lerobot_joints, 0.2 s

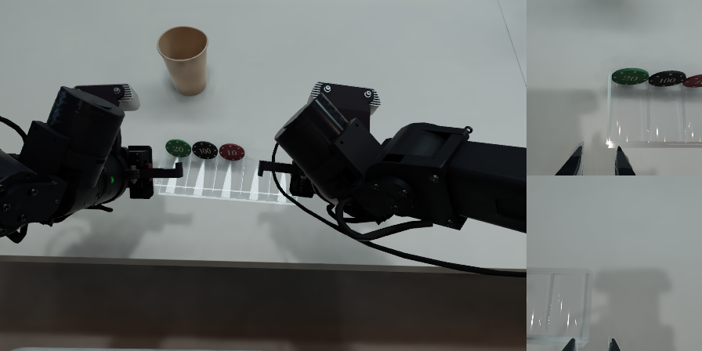R joints 53 86 55 -29 26 50, 276 -67 89, 59 10 -80, -3 -99 -15, 22. L joints -33 65 36 -21 -14 -26, 279 172 84, 61 -14 -78, -6 -99 13, 21. Camera -38 2 608, 50 1 -86, 2 -100 0
{"right_j1.pos": 53.0, "right_j2.pos": 85.6, "right_j3.pos": 54.6, "right_j4.pos": -28.9, "right_j5.pos": 25.9, "right_j6.pos": 50.2, "right_grip.pos": 25, "left_j1.pos": -33.1, "left_j2.pos": 65.3, "left_j3.pos": 36.4, "left_j4.pos": -21.5, "left_j5.pos": -13.6, "left_j6.pos": -26.5, "left_grip.pos": 24}

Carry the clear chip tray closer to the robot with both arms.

{"right_j1.pos": 55.1, "right_j2.pos": 88.6, "right_j3.pos": 56.9, "right_j4.pos": -30.9, "right_j5.pos": 27.8, "right_j6.pos": 52.9, "right_grip.pos": 24, "left_j1.pos": -34.6, "left_j2.pos": 67.6, "left_j3.pos": 38.0, "left_j4.pos": -22.9, "left_j5.pos": -14.8, "left_j6.pos": -28.2, "left_grip.pos": 24}
